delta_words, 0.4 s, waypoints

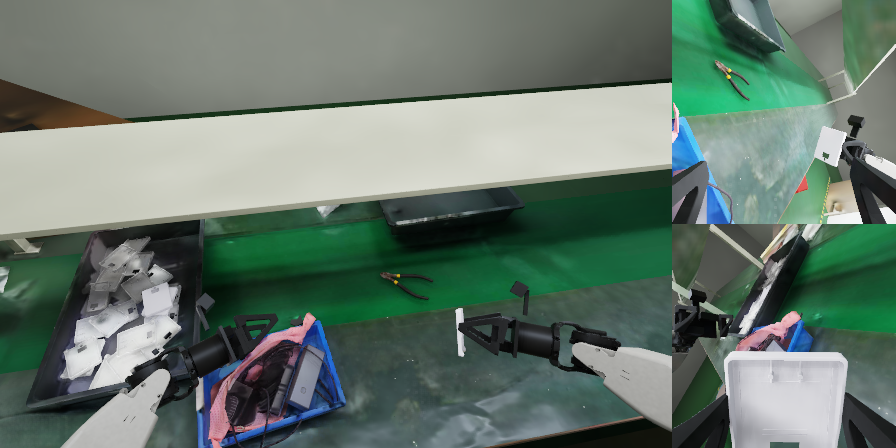R 262 620 337, -90 23 37, 40 76 51, 67. L -139 603 331, 79 15 60, 38 -88 -28, 89. Base. Camera 837, 0 70 71, 100 0 0

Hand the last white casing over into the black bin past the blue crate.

R left 131 up 30 away 4 tipnear 6 tipleft 24 close 41 L right 114 up 5 near 30 tipaway 5 cw 14 tipright 17 open 1 B500500500
